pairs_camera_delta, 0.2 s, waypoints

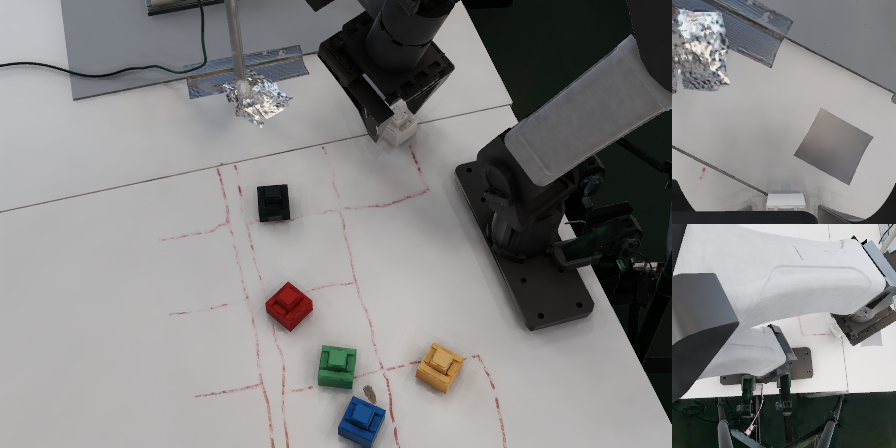R 65 -115 912, -23 31 92, 74 -56 37, 57. Camera 721, 0 -55 -84

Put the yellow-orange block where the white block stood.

position x=-7 y=-22 z=-18 rotation rx=-0.3 ry=-0.6 rz=-0.2 grip=-3
